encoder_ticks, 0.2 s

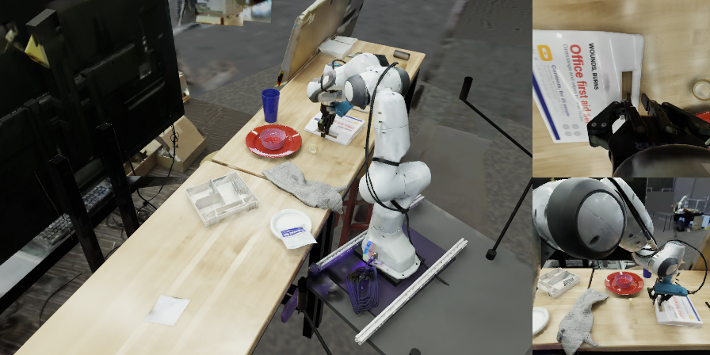R joints -18 24 -8 -108 9 130 -47, 565 -260 20, -1 6 -100, -26 96 6, 30. Camera -609 1066 1231, 59 -49 -65, -64 -77 0
1842,2323,1955,817,2145,3526,1517,30

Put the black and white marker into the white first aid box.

1836,2296,1946,850,2137,3464,1508,30
